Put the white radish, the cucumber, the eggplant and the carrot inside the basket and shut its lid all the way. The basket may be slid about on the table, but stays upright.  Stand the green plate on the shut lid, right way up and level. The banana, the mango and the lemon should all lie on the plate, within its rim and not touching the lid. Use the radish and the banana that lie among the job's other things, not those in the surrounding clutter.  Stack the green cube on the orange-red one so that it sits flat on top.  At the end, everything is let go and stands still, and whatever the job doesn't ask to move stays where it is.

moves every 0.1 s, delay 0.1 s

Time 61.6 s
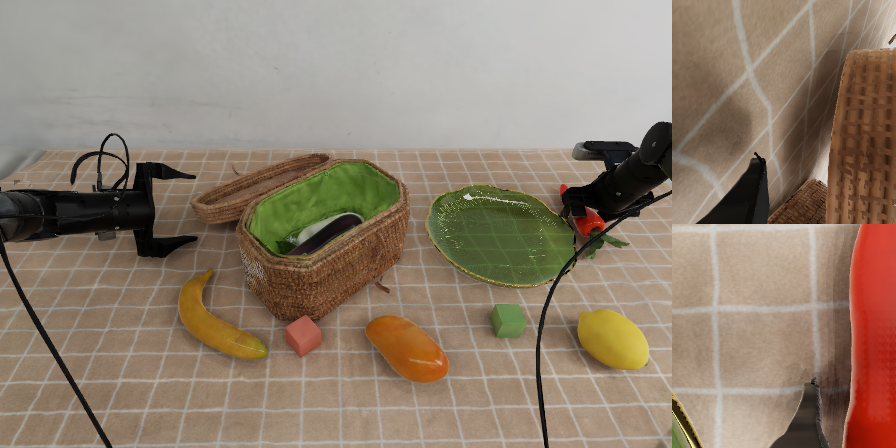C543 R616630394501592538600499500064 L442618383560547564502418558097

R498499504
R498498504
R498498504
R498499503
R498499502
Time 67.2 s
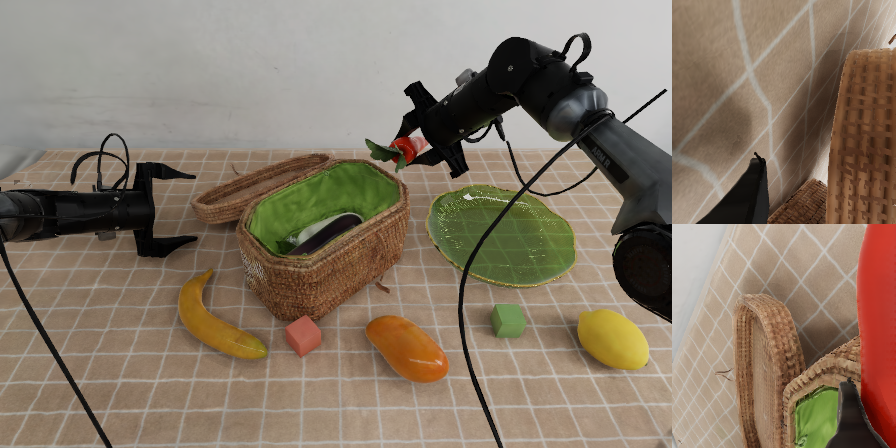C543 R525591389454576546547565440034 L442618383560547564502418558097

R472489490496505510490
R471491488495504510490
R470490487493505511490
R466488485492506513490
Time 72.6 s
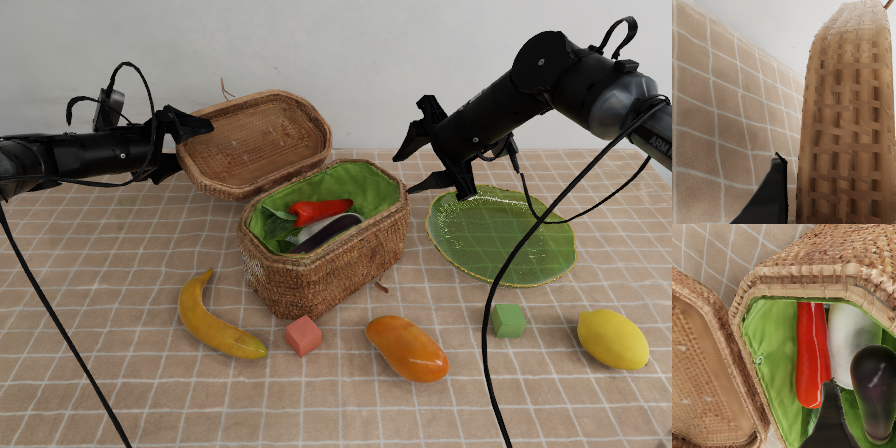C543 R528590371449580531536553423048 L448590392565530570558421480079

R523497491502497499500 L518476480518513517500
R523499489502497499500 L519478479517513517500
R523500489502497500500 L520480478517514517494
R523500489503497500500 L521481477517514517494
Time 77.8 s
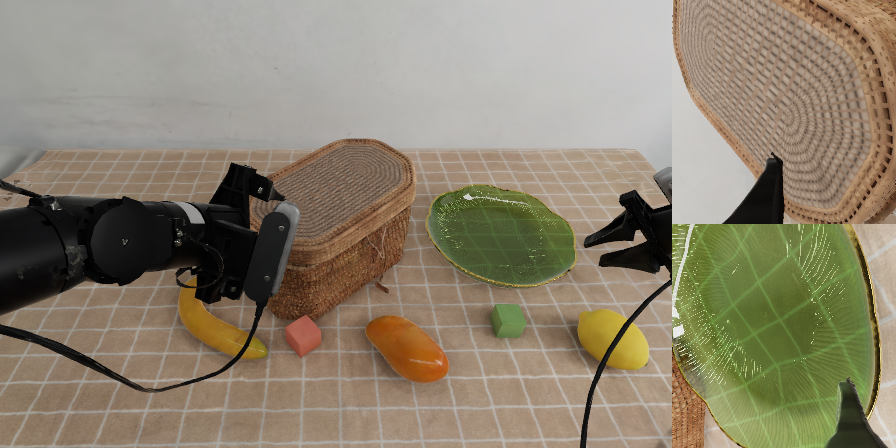C543 R599616359446576535564564458035 L481588342537563569473578443084

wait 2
R496505503 L491498488498499502500
R492511506 L481496476496498503500
R491512508 L478497473495498504500
R490514510 L472498473492497505500
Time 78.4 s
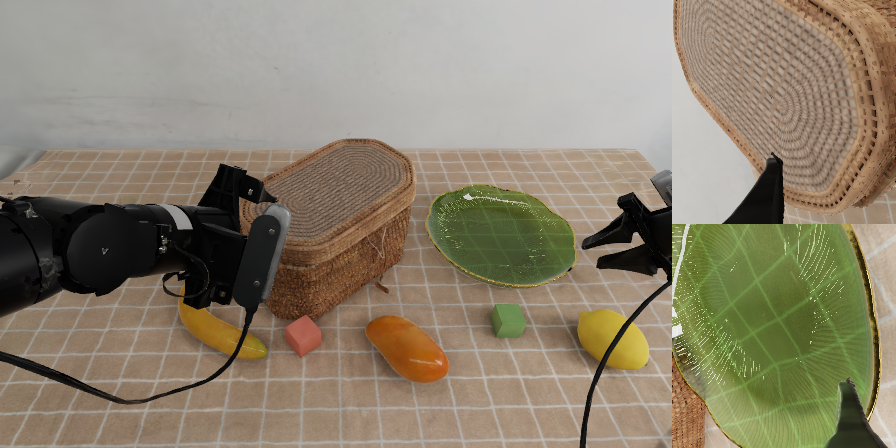C543 R598619359445576534563565457035 L477585336535565568472576442084

R489514511 L466498474490495506500
R489515511 L461497473488494507500
R491511509 L470499479490495506500
R492511508 L471498478491495505500
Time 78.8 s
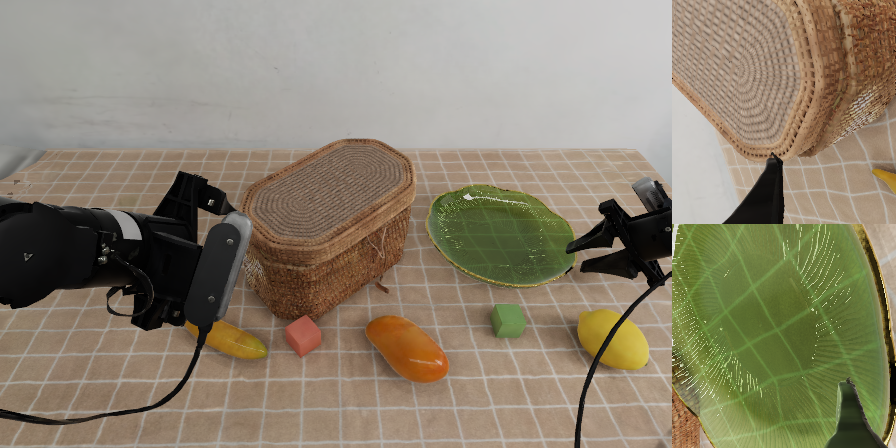C543 R595623362445576534563565457035 L467585328528573563471569433084

R491512509 L469495477491494505500
R491513509 L468494475491494505500
R492511508 L472495478492494505500
R495506506 L477496481493495504500
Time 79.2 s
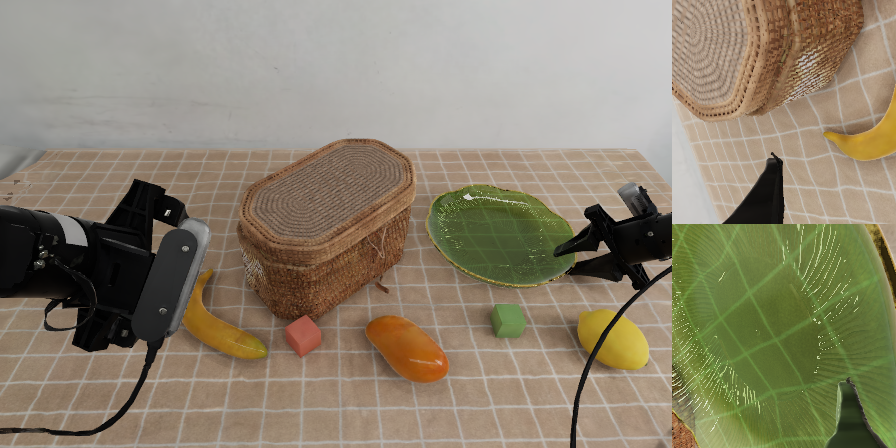C543 R592626363445576534563565457035 L458583321521579558471562427084

R497503504 L481497483494495504500
R499501503 L483497485495496503500
R499501503 L485497488495496503500
R499500503 L488497490496497502500
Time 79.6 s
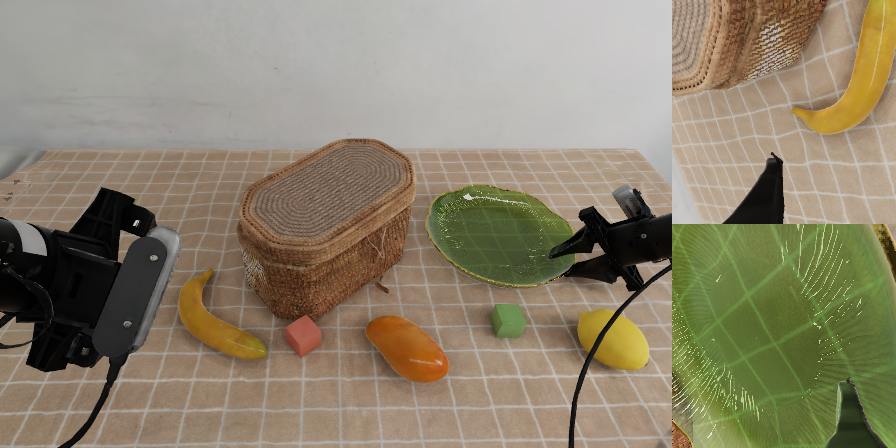C543 R592627364445576534563565457035 L453582316517582554472557423084

R499500503 L489497492497497502500
R499500503 L490498492497498502500
L490498493497498502500
L490498493497498502500
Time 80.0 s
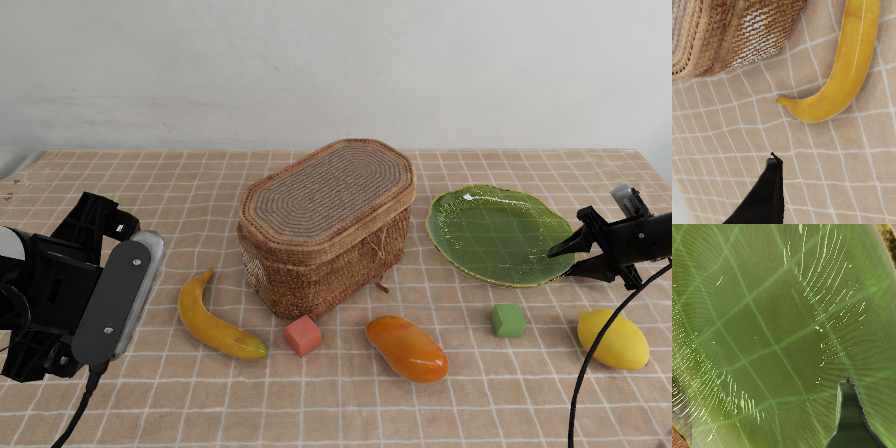C543 R592627364446576535564564457035 L451582313514584552473554420084

L492497494498498502500
L494498496
L495498498
L496498499
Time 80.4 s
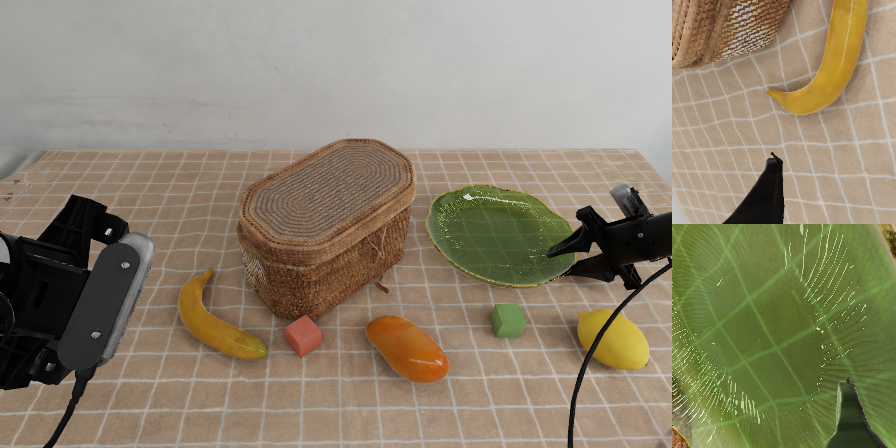C543 R592627364446577535564564457035 L450582312513584552473553420084

L496499499
L497499500
L497499500
L498499500
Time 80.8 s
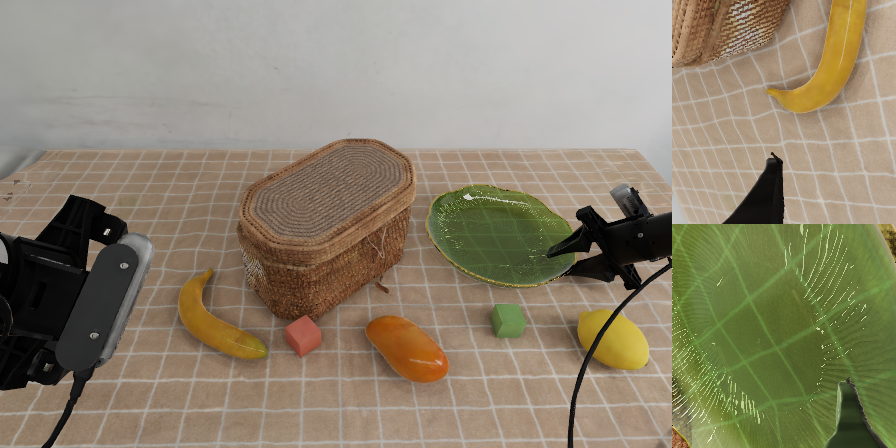C543 R592627364446577535564564457035 L449581311513585552473553420084

hold
hold
hold
hold
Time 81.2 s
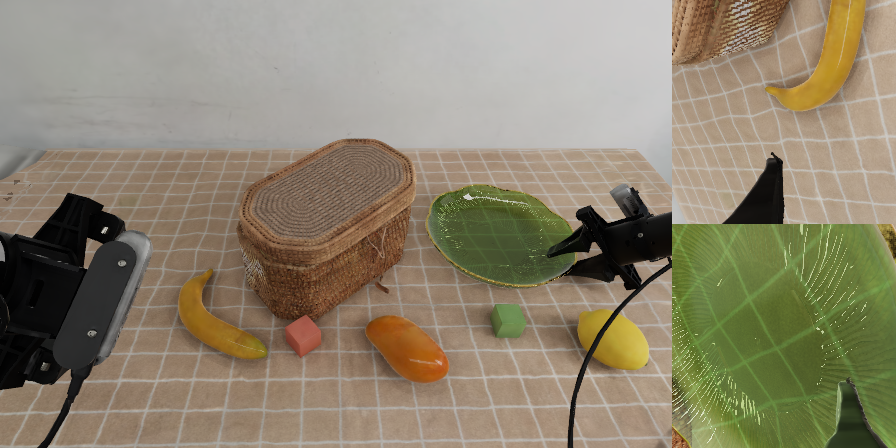C543 R592627364446577535563564457035 L449581311513585552474553419084

hold
R500500500501500500466 L500502502497495497500
R500500500501500500466 L501503504496491494500
R500500500501500500481 L502503505494488492500
R500499500500500500495 L503504505494487491500
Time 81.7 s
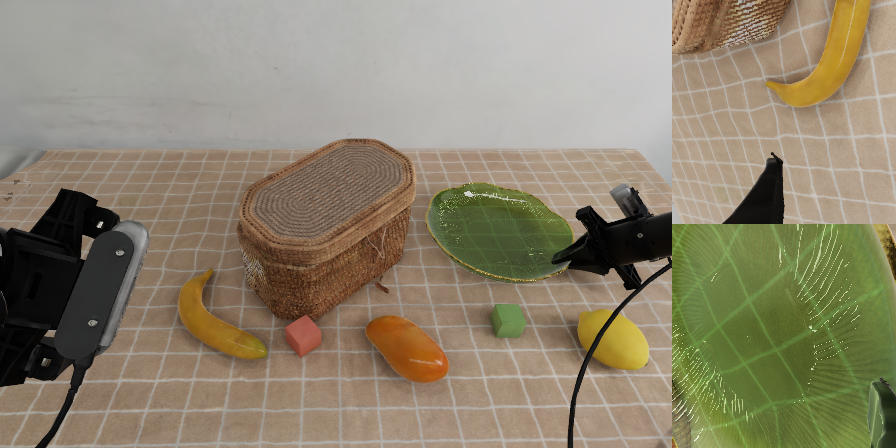C543 R592628365447577535564564457007 L448581312512585551482552417084

R499499499500500500495 L504505505493485490500
R499498499500500500495 L504506505492483488500
R499484499 L504505506492482488500
R499469499 L505505506492482488500
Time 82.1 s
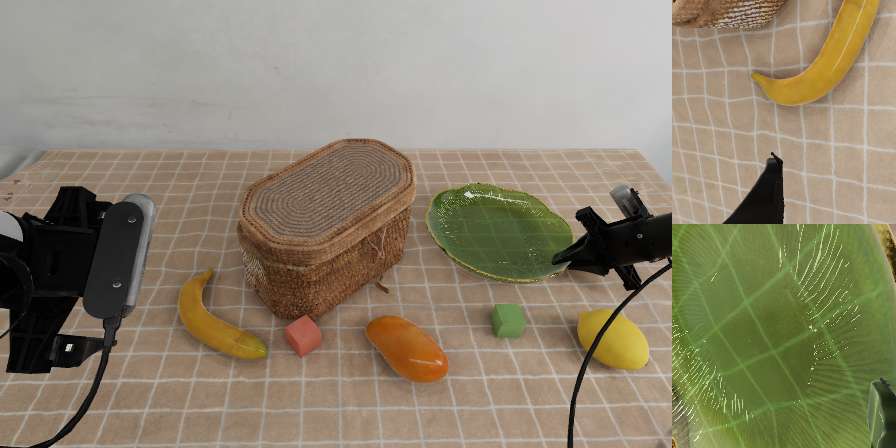C543 R592628365447577535564564457007 L448583314512588546503546411084

R499466499 L505504504494487491500
R496458502502499500495 L505505504494487491500
R493453503503498500495 L505505504494487491500
R491454503502498500495 L505504504494487491500
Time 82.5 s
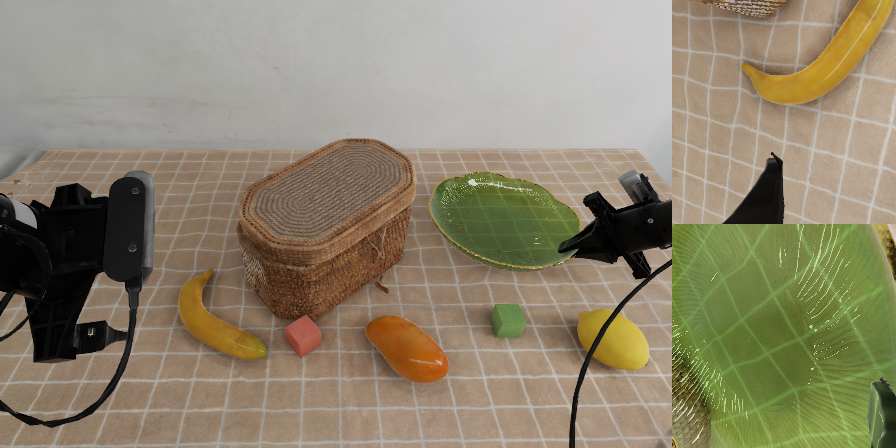C543 R591618365447577536563564457007 L448585316512590542521539410084

R486453504503498500495 L504504504494487491496
R482453505504498499495 L504504504494487492500
R479453506505498499495 L505504504494487492500
R484463505504498499495 L504504503495491493500
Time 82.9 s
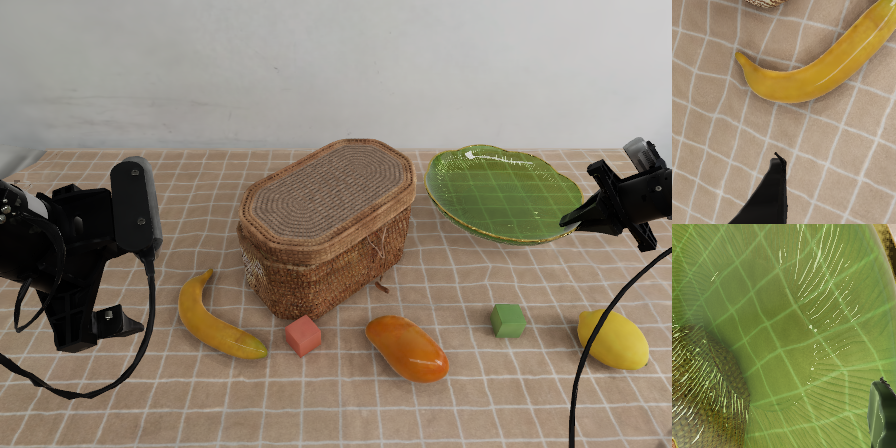C543 R586605367446576537564565460007 L448586317513591538537532412081

R484463503504498500495 L504503503495490493500
R482460502504498500495 L504504503495489493500
R479455502505499499495 L505504504494487492500
R483462502504499499495 L504503503496491494500
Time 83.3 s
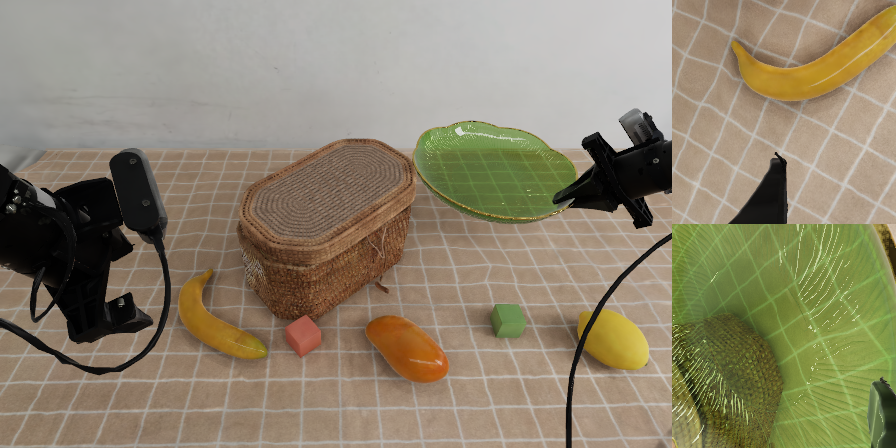C543 R581595368445574538565567463007 L449588318514592535549525416081

R479464501504499499495 L505503503496491494500
R475466499503498500495 L504504503495489493500
R470463499503498500495 L504505504494487492500
R476469499503499500495 L504504503495490494500
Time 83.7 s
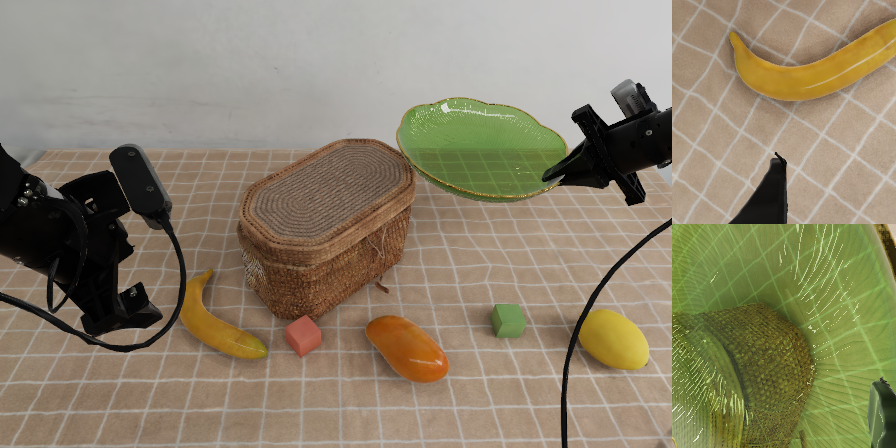C543 R573587368444574538566567466007 L449589319515593533560518422081

R473475498502499499495 L504503503495490494500
R467480497501498499495 L504503504495489494500
R461481498500498499495 L504504504494488493500
R470483499 L504503503496491494500
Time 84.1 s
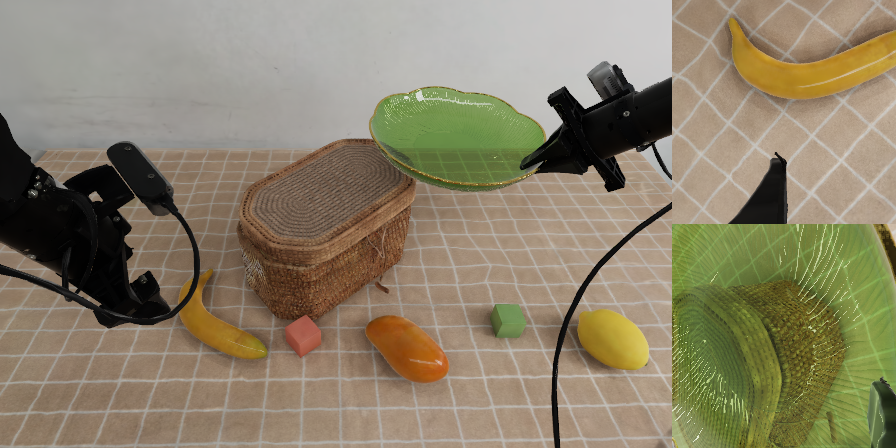C543 R562582367443575535567566467007 L449590320516594530570511429081

R470487498501500500495 L504504503495490494495
R467491497500500500495 L505504503495489494495
R463494498499500499495 L504504504494487493500
R470494499 L504503503496490494500
